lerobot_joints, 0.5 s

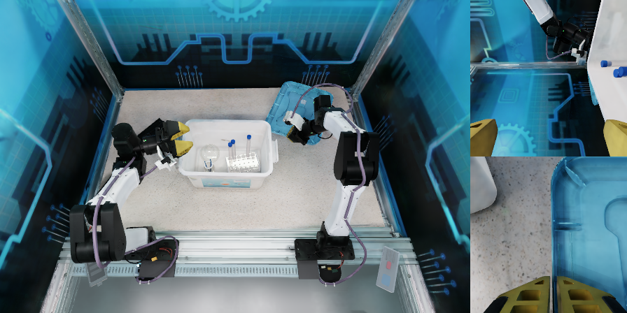R joints -1 118 85 -42 -34 -62, 442 -221 71, 24 56 -79, 92 -40 -1, 2. L joints 3 73 37 38 78 88, 293 155 284, 26 -97 0, 0 0 -100, 74. Camera -165 2 959, 50 0 -87, 0 -100 0
{"right_j1.pos": -1.3, "right_j2.pos": 117.9, "right_j3.pos": 85.3, "right_j4.pos": -41.8, "right_j5.pos": -34.0, "right_j6.pos": -62.4, "right_grip.pos": 2, "left_j1.pos": 3.2, "left_j2.pos": 72.8, "left_j3.pos": 36.9, "left_j4.pos": 37.6, "left_j5.pos": 78.1, "left_j6.pos": 88.3, "left_grip.pos": 80}

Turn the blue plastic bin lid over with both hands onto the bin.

{"right_j1.pos": -1.9, "right_j2.pos": 113.9, "right_j3.pos": 89.8, "right_j4.pos": -52.0, "right_j5.pos": -34.6, "right_j6.pos": -62.8, "right_grip.pos": 0, "left_j1.pos": 3.2, "left_j2.pos": 72.8, "left_j3.pos": 36.9, "left_j4.pos": 37.6, "left_j5.pos": 78.1, "left_j6.pos": 88.3, "left_grip.pos": 81}
